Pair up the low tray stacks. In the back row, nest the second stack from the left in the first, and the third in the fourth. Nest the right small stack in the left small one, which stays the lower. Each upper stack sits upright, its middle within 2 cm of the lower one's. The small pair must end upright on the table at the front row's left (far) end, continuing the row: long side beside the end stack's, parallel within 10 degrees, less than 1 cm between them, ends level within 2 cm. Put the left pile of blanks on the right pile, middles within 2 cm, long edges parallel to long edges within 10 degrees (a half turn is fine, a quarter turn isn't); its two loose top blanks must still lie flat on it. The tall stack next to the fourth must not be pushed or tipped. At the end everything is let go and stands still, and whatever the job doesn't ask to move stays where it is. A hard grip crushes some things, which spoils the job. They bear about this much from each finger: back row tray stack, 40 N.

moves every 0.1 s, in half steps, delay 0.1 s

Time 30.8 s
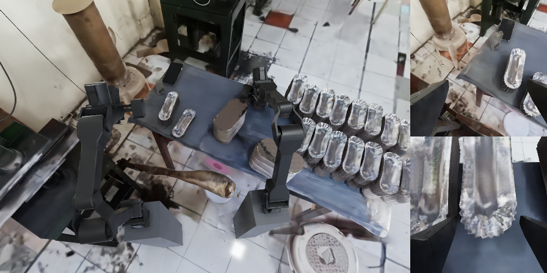C561 R565713419524583550589501455070 L422658372495565576600498509086

R504498506509500495494
R501500503503500499494
R501498503500500500488
R500500500500500500488
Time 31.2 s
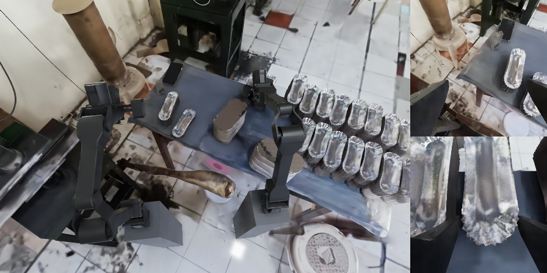C561 R566713421527579555590500455062 L422658372495565576600498509086

R500500500500500500488
R501502498500500500488
R500500500500500500488
R502500501500500500494
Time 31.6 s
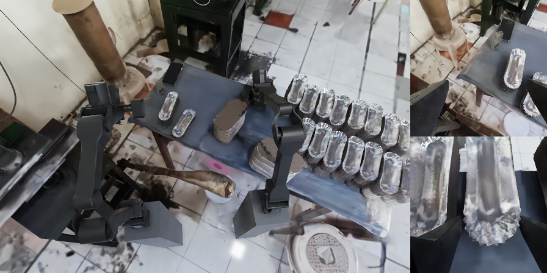C561 R566713421527579556590500456058 L422658372495565576600498509086

R502498501500500500494
R500484500500500500494
R498464499500500500504
R498444499
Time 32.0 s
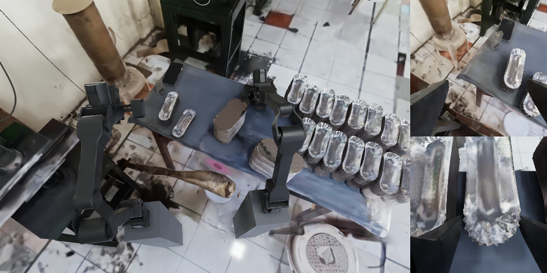C561 R566712421527579555590500455058 L422658372495565576600498509086

R500434500
R501428498
R499424497
R501436498
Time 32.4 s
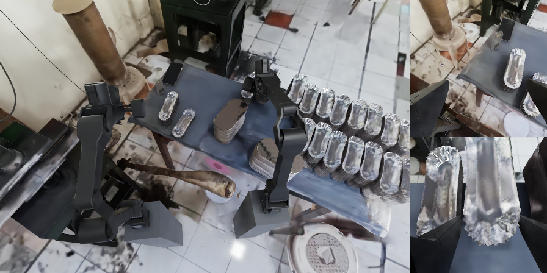C561 R566699421527579555590500455059 L422658372495565576600498509086

R500444500
R500472500
R500490500
hold
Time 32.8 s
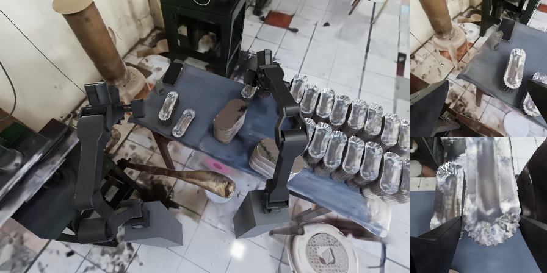C561 R566690421527579555590500455059 L422658372495565576600498509086

hold
R475498511
R451494522
R433496527
R432498529
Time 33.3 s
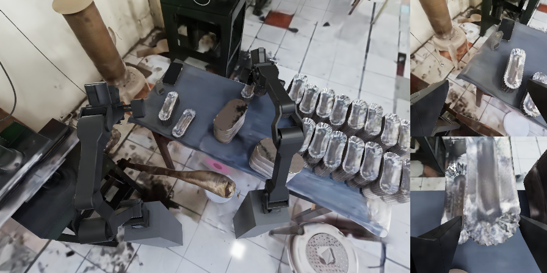C561 R560690423527579555590500456059 L422658372495565576600498509086

R440504528
R446508524499502502500
R469522515
R489532504
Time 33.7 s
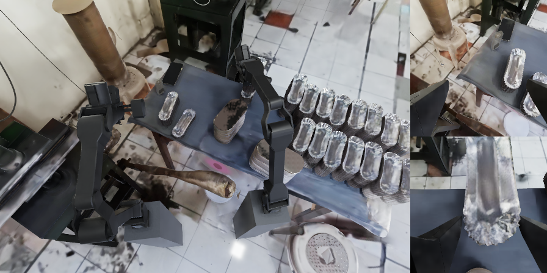C561 R548691428527579555589500455059 L422658372495565576600498509086

R502532501
R502524501
R499510502502498501514
R499504502502500501510
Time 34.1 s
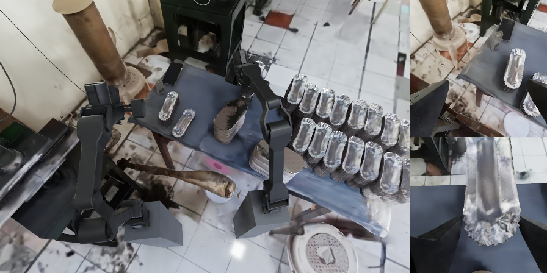C561 R548697429528579555589500454061 L422658372495565576600498509086

hold
hold
hold
hold
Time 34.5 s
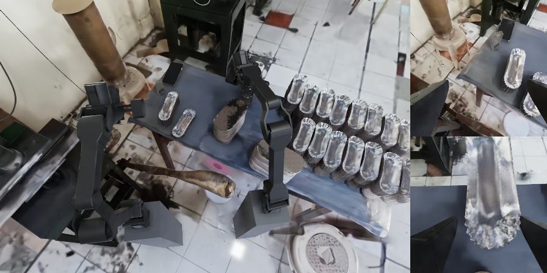C561 R548697429527579555589501455068 L422658372495565576600498509086

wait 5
R491492481
R480486461
R472480440
R472474429497498501500
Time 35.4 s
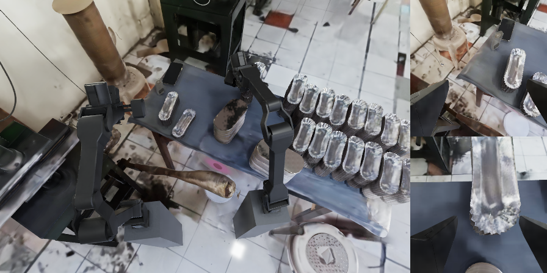C561 R546695425527579555589501455068 L422658372495565576600498509086

R495466404
R513460386
R536460378 L512522518499506497490
R546462381 L522544538498512495490
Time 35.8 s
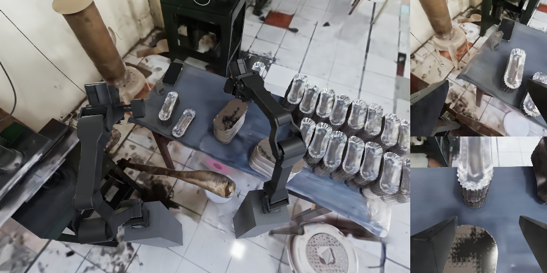C561 R545687404526579555590501456068 L422659372495565576600498508081

R566466389495502502505 L536574562495520491483
R580470398488502503505 L544588574493524490487
R594476406485500504508 L548598580494528489477
R600478408485498504505 L550594581494528489491
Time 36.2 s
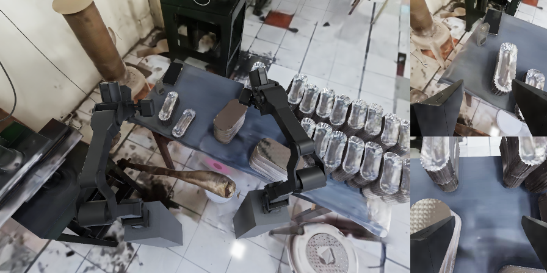C561 R559680383526582551589501454075 L430674385509568573600492495052

R598478412487500505508 L548594580494526489484
R596478411487500505500 L546592579496524489500
R577482429489500504505 L536572562497520492493
R558486447492498503500 L527552547498514495500
